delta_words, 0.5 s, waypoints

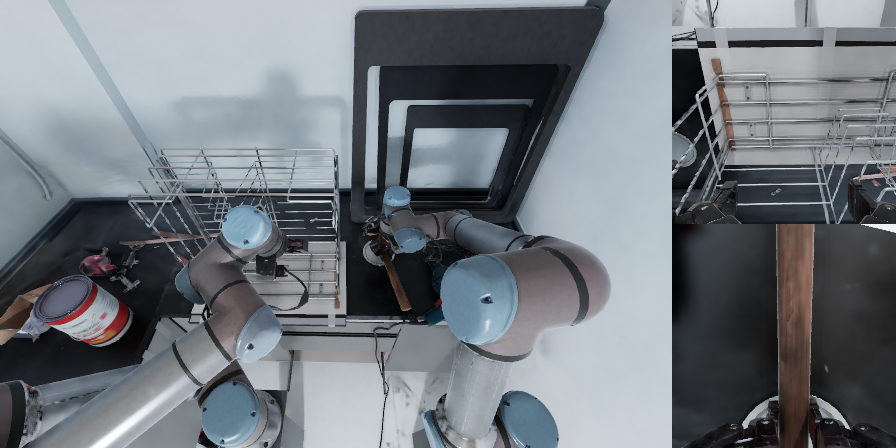R 169 885 591, 0 100 -1, -98 0 -22, 25. L -160 643 456, 2 88 47, -100 0 3, 88. Camera 945, -2 76 65, 100 2 0

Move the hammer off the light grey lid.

R right 1 up 4 away 1 tipaway 0 close 25
